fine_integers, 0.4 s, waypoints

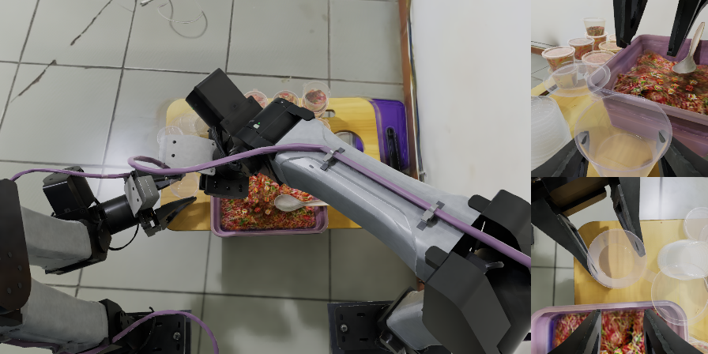R 252 78 133, 5 47 -88, 100 -5 3, 28. L 249 130 75, 40 -91 -15, -92 -40 1, 45. Camera 60 1 727, 30 -3 -95, -4 -100 2
25192,7762,13340,-20116,-19162,-5255,2784,24920,12989,7534,16441,-10670,14013,4456

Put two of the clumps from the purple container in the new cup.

25867,-1116,9161,-22998,-20937,-3588,2836,24899,12975,7530,16423,-10669,14010,4282
